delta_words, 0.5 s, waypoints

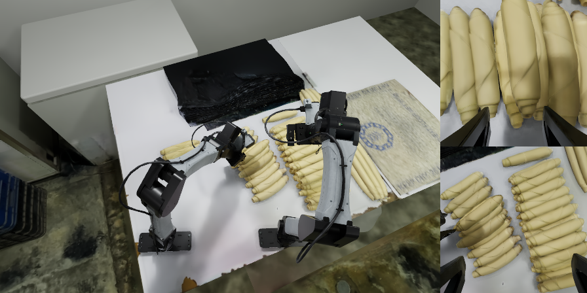R 279 674 419, -4 88 47, 100 0 7, 98. L 80 887 457, 44 85 29, 56 0 -83, 49. Camera 985, 0 87 49, 100 0 0

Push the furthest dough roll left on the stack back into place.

R right 0 L right 42 down 7 away 11 ccw 6 open 1
